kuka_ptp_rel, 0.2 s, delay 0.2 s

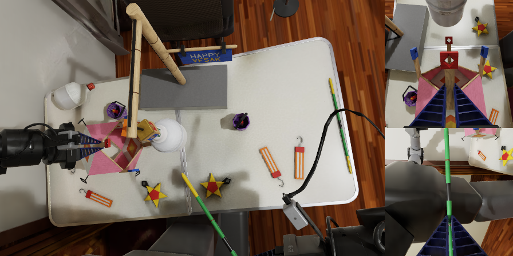R joints 47 -71 -32 -122 -154 94 -110, 69 -212 405, -17 97 -18, 8 -17 -98, 7. L joints -30 90 -28 -120 -69 -58 -39, 309 197 284, 6 -56 -82, -99 -12 1, 14. Camera 284 -201 903, 11 19 -98, 0 -98 -19

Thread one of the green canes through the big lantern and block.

R: PTP_REL {A1 0.17, A2 0.06, A3 -0.21, A4 -0.08, A5 -0.01, A6 0.02, A7 -0.01}
R: GRIP(0.0)
L: PTP_REL {A1 -0.18, A2 -0.09, A3 -0.14, A4 -0.01, A5 -0.19, A6 -0.04, A7 -0.13}
L: GRIP(0.0)
